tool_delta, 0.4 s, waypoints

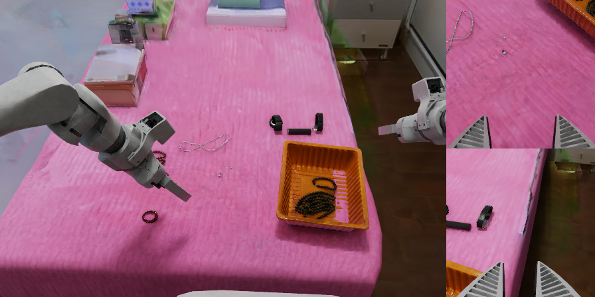R 416 652 749, -9 71 70, 99 -1 13, 35. L -123 682 595, 35 89 30, 66 0 -75, 76. Camera 805, -1 69 73, 100 2 0

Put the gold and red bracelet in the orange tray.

R500500500500500500502 L429457469497498506502
